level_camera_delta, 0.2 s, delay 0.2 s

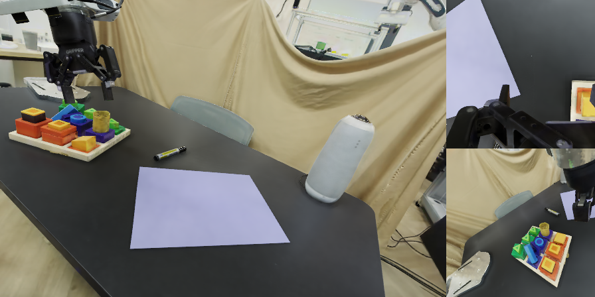R -244 181 466, 32 93 -20, -93 35 14, 88. Camera 347, 11 41 90, 97 -25 0

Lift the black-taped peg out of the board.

R359554575517494528500
